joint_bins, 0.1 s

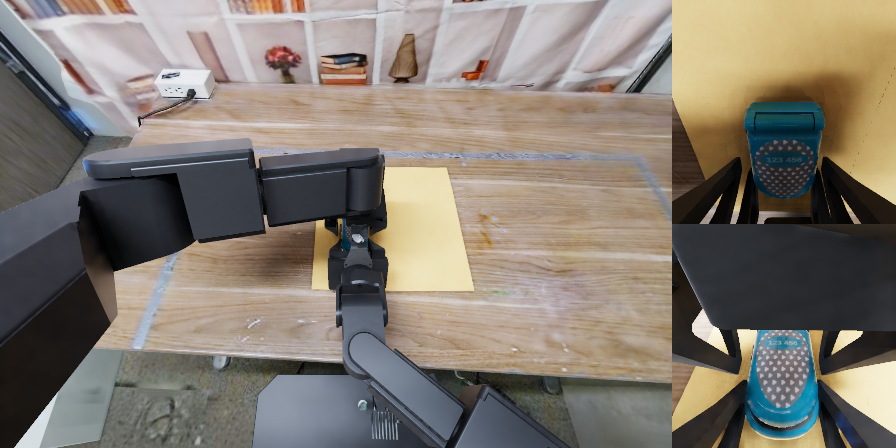R joints 0 2 51 -89 -3 -50 23, 487 -8 19, 90 1 -44, 1 -100 0, 52. L joints 56 -7 -89 80 85 74 -65, 511 -6 32, -8 0 -100, 0 -100 0, 63. Torso joints 0. Base. Camera 222 23 545, 51 1 -86, 0 -100 -1

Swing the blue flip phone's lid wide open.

128 128 128 128 128 128 128 29 127 128 128 127 128 127 128 160 128 128 128 128
